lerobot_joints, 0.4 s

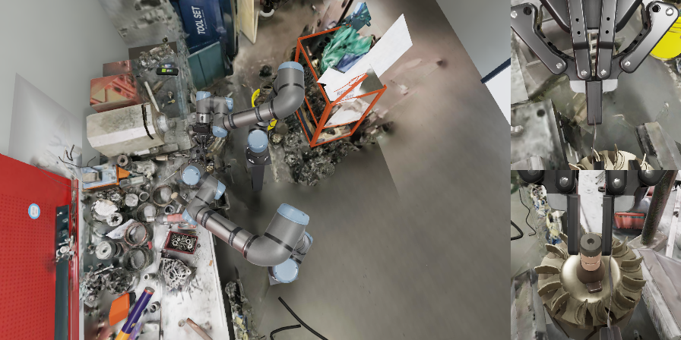R joints -103 -71 -141 -55 140 -91, 313 -348 1062, 22 74 -64, 97 -21 8, 2. L joints -132 -106 -97 -46 62 57, 312 -284 1097, -8 -55 -83, -97 24 -7, 18. Camera 125 226 2312, -6 -31 -95, -98 19 0
{"right_j1.pos": -103.0, "right_j2.pos": -70.5, "right_j3.pos": -140.8, "right_j4.pos": -54.8, "right_j5.pos": 140.1, "right_j6.pos": -91.4, "right_grip.pos": 3, "left_j1.pos": -132.1, "left_j2.pos": -106.1, "left_j3.pos": -96.8, "left_j4.pos": -46.2, "left_j5.pos": 62.3, "left_j6.pos": 57.4, "left_grip.pos": 20}

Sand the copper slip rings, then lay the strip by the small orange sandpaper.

{"right_j1.pos": -101.7, "right_j2.pos": -69.9, "right_j3.pos": -141.2, "right_j4.pos": -54.5, "right_j5.pos": 139.4, "right_j6.pos": -94.2, "right_grip.pos": 0, "left_j1.pos": -132.1, "left_j2.pos": -106.1, "left_j3.pos": -96.8, "left_j4.pos": -46.2, "left_j5.pos": 62.3, "left_j6.pos": 57.4, "left_grip.pos": 0}
